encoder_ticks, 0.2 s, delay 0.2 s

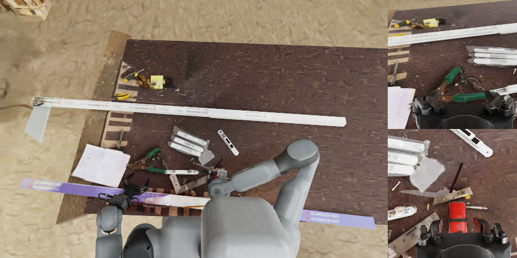R joints 32 62 -91 133 151 35 76, 299 -78 79, 33 -7 -94, -17 -98 1, 63. L joints 116 -69 -71 -137 -23 34 32, 294 323 142, 77 -23 -59, -28 -96 1, 89. Camera 59 59 1277, 41 0 -91, 2 -100 1
2407,2751,1011,3561,3762,2444,2915,63,3373,1261,1235,495,1782,2436,2412,89

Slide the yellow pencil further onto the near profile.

2432,2742,1040,3578,3789,2433,2933,64,3373,1261,1235,495,1782,2436,2412,89
